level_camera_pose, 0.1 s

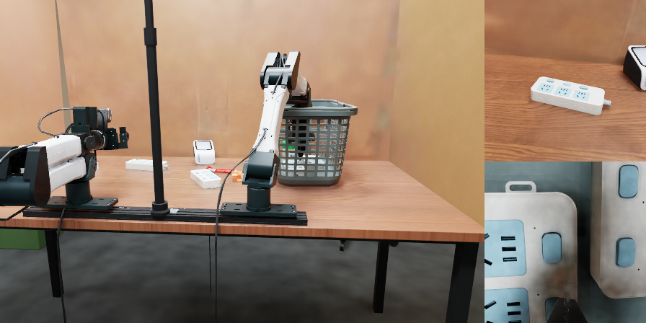R 216 300 1372, 10 97 21, 100 -9 -4, 0. L -431 204 1238, 7 10 99, 99 -8 -6, 97. Camera 381, 0 22 97, 100 0 0
R554575593510597521600491496000 L392551559507510599599492494097

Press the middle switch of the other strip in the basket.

R560565603518593532598487484000
